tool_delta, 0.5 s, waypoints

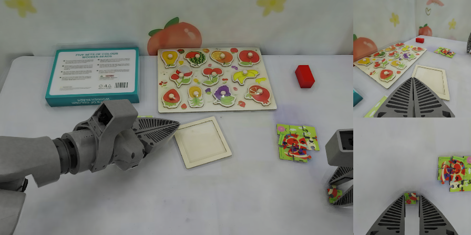R 340 565 191, 0 100 0, 12 0 99, 36. L 9 548 327, 71 48 51, 58 0 -82, 0. Camera 584, 2 84 54, 100 -3 0

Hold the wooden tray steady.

R500501479500500500498 L500500500500500500500
